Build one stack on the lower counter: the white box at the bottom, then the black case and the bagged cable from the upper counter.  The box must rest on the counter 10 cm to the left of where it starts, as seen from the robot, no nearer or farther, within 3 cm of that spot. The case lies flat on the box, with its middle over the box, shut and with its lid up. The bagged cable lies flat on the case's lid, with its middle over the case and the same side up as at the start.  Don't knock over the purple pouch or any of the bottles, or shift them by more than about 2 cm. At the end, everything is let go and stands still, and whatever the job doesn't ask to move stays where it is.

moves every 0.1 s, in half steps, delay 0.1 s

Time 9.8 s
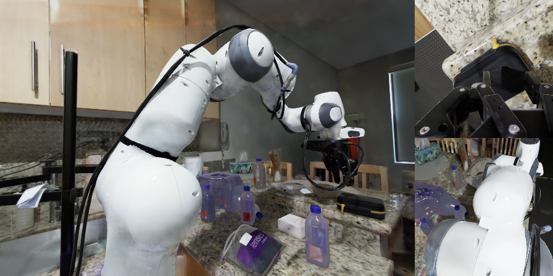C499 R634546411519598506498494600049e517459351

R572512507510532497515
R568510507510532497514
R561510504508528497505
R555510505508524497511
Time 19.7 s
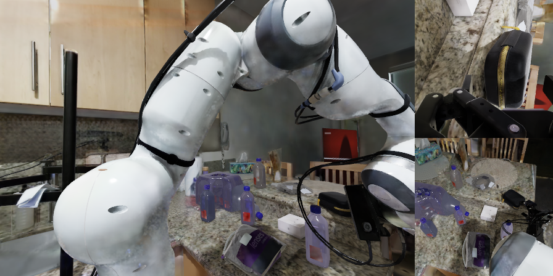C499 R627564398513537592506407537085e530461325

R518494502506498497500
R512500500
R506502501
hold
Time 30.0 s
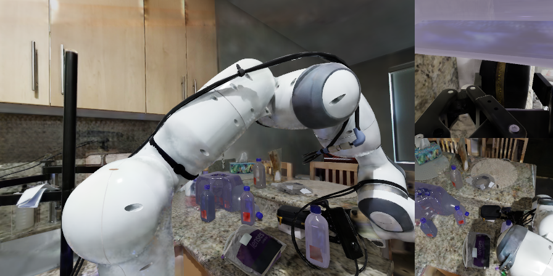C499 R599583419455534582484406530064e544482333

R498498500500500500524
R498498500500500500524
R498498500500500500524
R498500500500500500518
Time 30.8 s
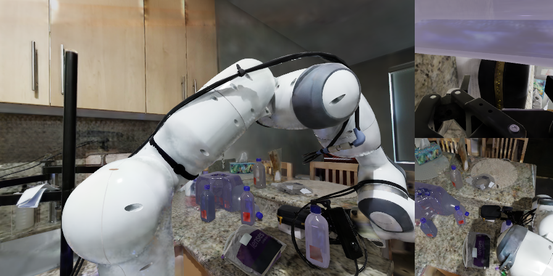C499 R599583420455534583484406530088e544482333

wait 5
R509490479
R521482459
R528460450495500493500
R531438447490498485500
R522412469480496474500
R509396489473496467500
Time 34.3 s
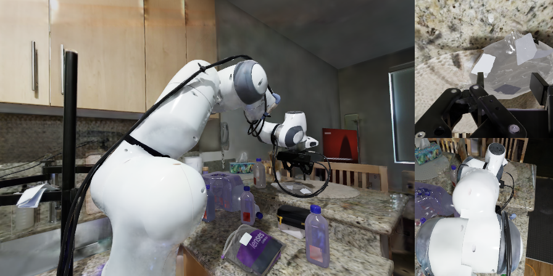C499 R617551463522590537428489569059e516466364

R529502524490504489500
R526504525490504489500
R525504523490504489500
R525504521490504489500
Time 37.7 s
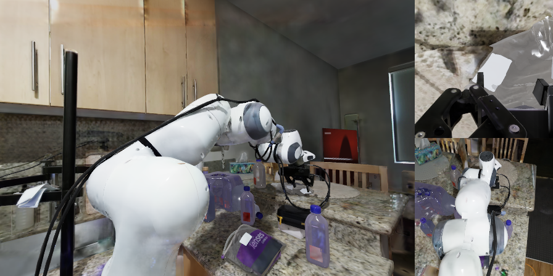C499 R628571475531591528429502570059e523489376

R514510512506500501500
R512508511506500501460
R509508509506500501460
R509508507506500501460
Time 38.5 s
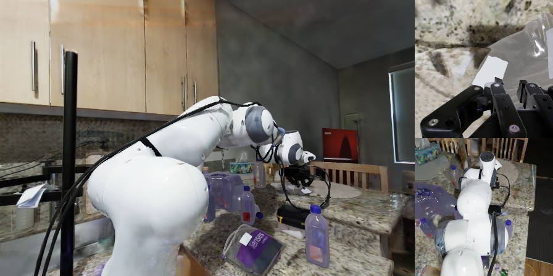C499 R629571476531590530429501571020e524491376

R502514502502500500481
R498514502500498500481
R498512500500498500481
R496512501
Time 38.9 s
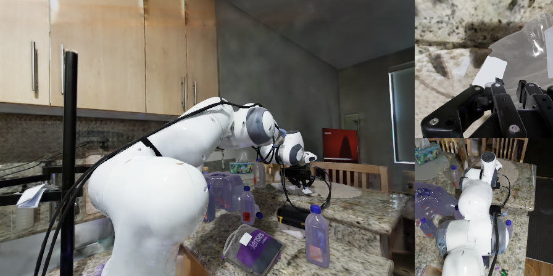C499 R630572476531590531430500571019e525492376

R496512501
R496512501
R496512501
R496490501
R496468501
R496452501
R496436501
R494438501
R490444499
R488454498
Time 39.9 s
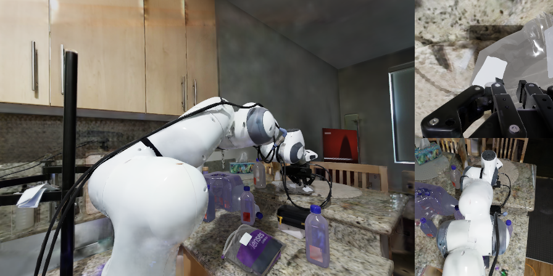C499 R631569476531590532430499571019e525492376

R485462496
R485462496
R485462496
R487466496
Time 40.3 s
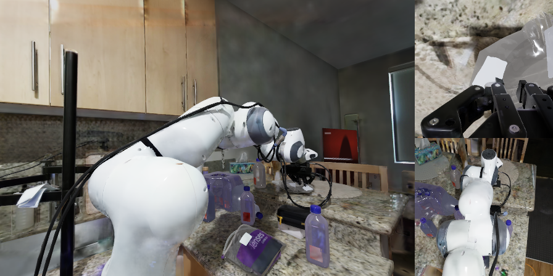C499 R631567476531590532430499571019e525492376

R488474498
R490488497
R492502497
R496510497
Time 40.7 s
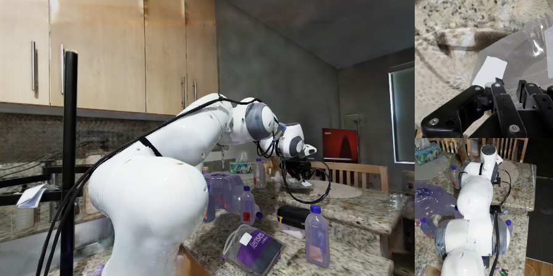C499 R630562477530590532429499571019e524489375

R499510496
R504506497
R506500499
R506496501
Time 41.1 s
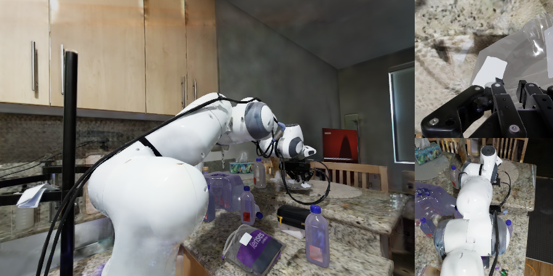C499 R629564476529591530429499570019e524489375

R504496503
R504496503
R503498504
R503498504
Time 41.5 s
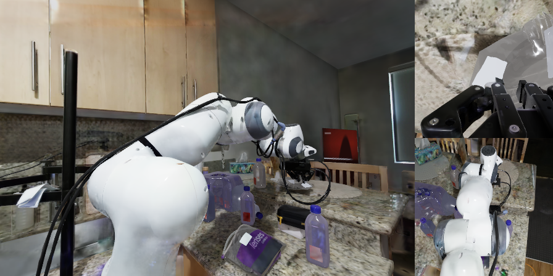C499 R629564476530590531429500571019e524489375

hold
hold
hold
R486502474500502500490
R473502447500504500490
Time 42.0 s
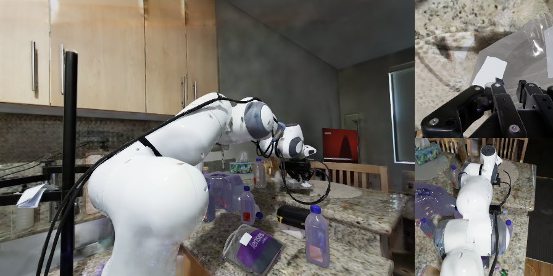C499 R630563476531590531429500571019e524488375

R470502445
R456498429498504502490
R447496418498506502490
R437496408498506502490
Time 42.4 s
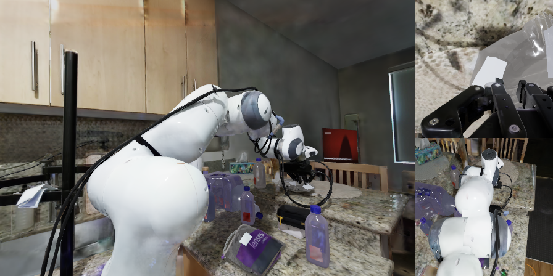C499 R628564469533589531431500572019e521481373

R444496425
R441496423
R439496419501504504490
R438498411
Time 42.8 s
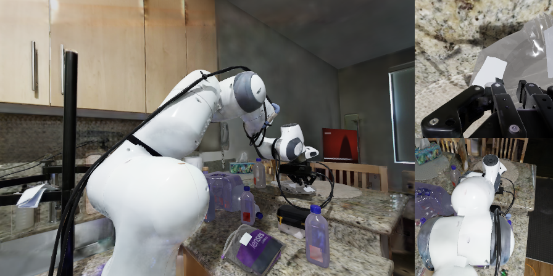C499 R622565459533590529433501574019e516470368

R448496430
R446494431500502502490
R444492429500504502490
R441492421
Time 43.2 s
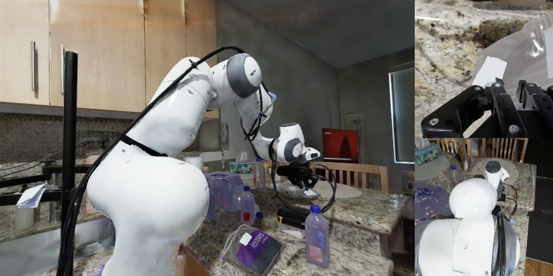C499 R617565447533590528435501576019e512462362

R452492440
R449490438502502500490
R449490434502502500490
R446492425502502500490
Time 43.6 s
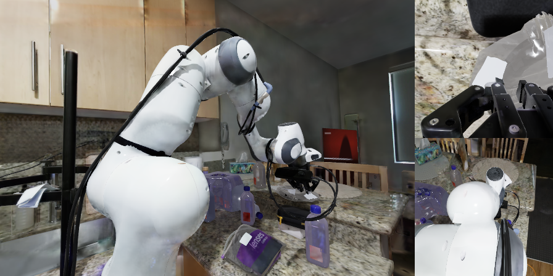C499 R611566437534590527437501577019e508455357

R456490441
R454488440502502500490
R456488441
R456488441502502500490
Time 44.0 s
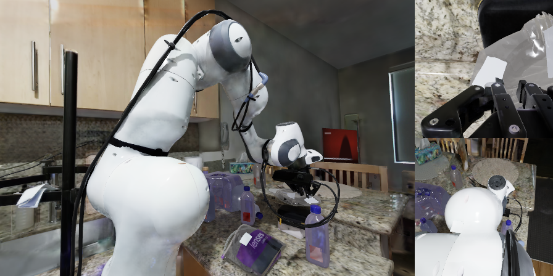C499 R605566426534590526438501579019e504450351

R464488454
R474500471
R484510488
R492518497
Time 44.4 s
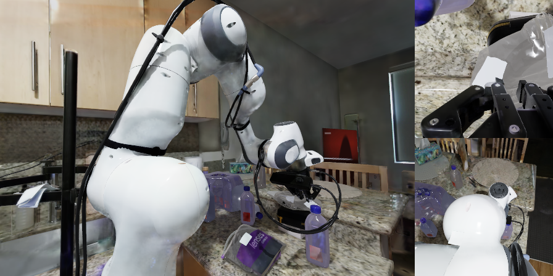C499 R600567418534590526440500580019e500447346

R499520504
R501514510
R506514515
R510516517
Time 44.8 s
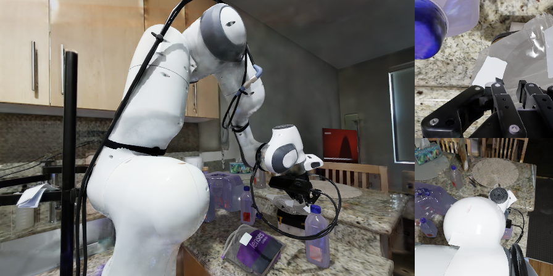C499 R598570415534590526439500580019e500447346

R513518518
R513520518
R513516520
R513510520
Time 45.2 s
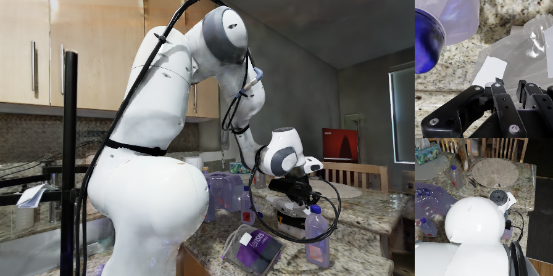C499 R597573415534590526439500580019e501448347

R513504520
R515500520
R515498520
R515498518
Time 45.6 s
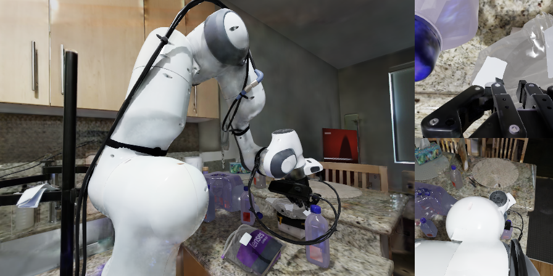C499 R597574416534590526439500579019e502448348

R512500515
R509500509
R505502505
hold
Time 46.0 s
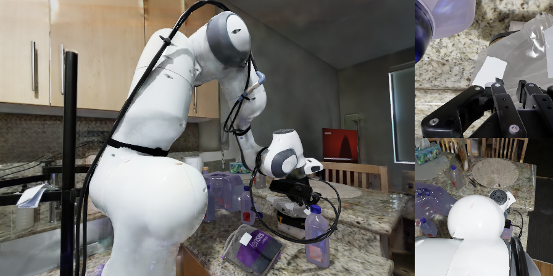C499 R599573418535590527439500579019e503449348

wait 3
R498498498
R498498498
R498498498
R498498498
R498498498
R498498498
R498498498500502500533
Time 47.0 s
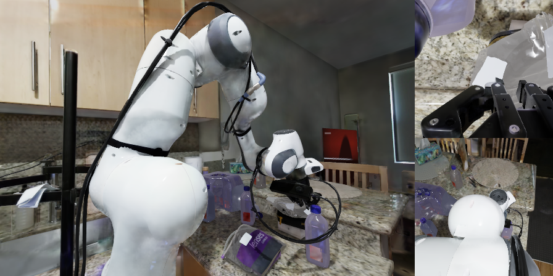C499 R599574418535590527439500579019e503449349

R498498498500502500533
R498498498500502500533
R498498498500502500525
R498500498500502500516
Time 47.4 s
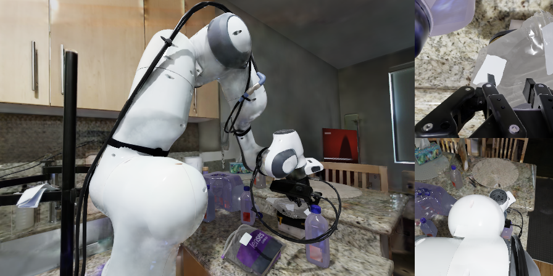C499 R599573418535590527439500579040e503449349

R496500499500500502508
R496502499
R496502499
R496502499
R496502499
R496502499
R496502499
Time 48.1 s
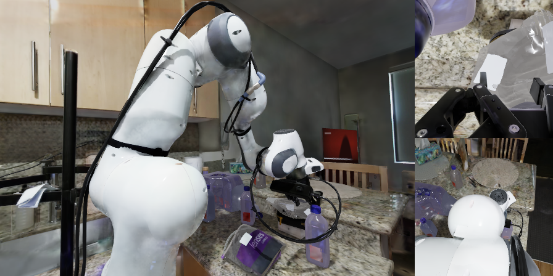C499 R600573418535590527439500579052e503449349

R496502499
R493476495
R491450491
R484420484498500500508
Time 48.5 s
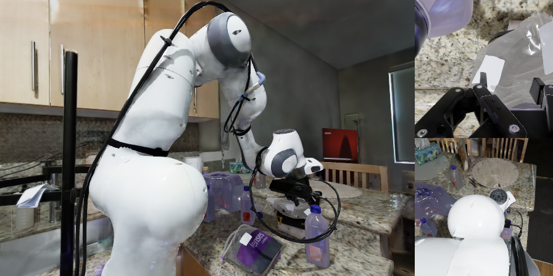C499 R599573418534590527439499579052e502449348

R479400477498500498508
R465384468498500498525
R453378464498502498519
R453394464500502500526
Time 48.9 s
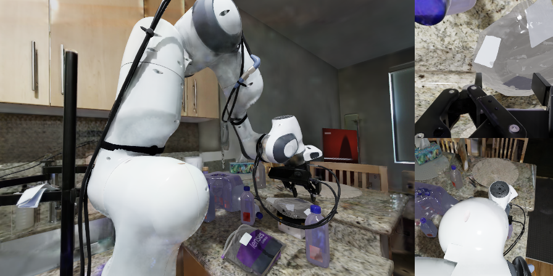C499 R597559416534590527438500579067e496444341

R457412467500502500517
R471448476500502500508
R484478484
R495498491
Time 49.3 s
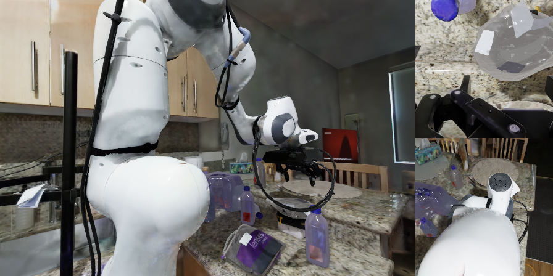C499 R591545412534590528439499579088e487440330

R501506496
R506506499
R506504501
R506502501
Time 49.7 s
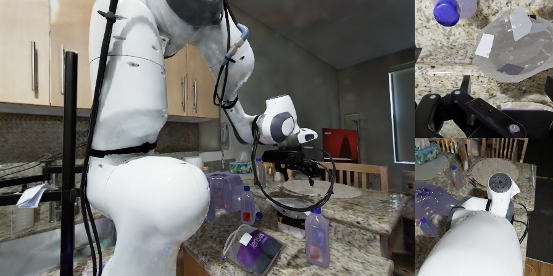C499 R590545411534590528439499579088e486439328

R506502503
R506502503
R506502503
R506502503
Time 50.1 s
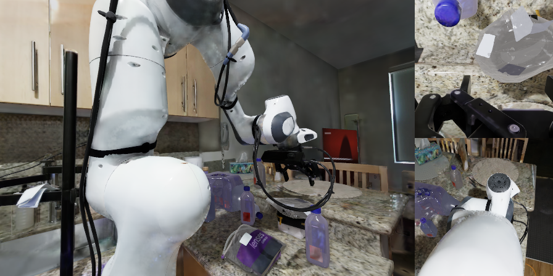C499 R590546411534590527439499579088e486439328

R506500503
R506500503
R504498503
R504498503
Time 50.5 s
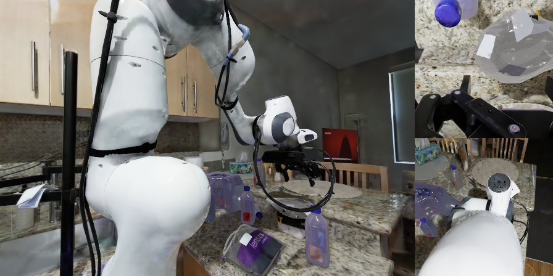C499 R591546411534590527439500579088e487439329

R503498504
hold
hold
hold
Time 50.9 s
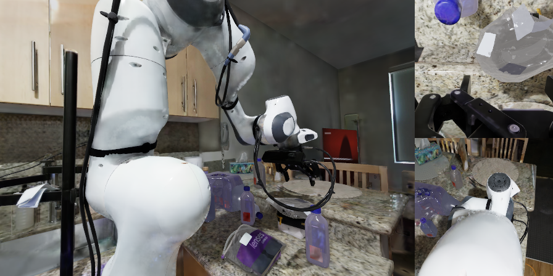C499 R591546412534590527439500579088e487439329

hold
hold
hold
hold
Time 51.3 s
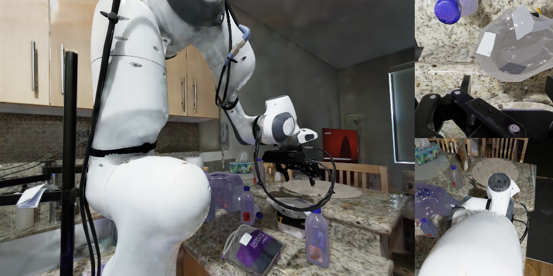C499 R591546412534590527439500579088e487439329

hold
hold
hold
hold
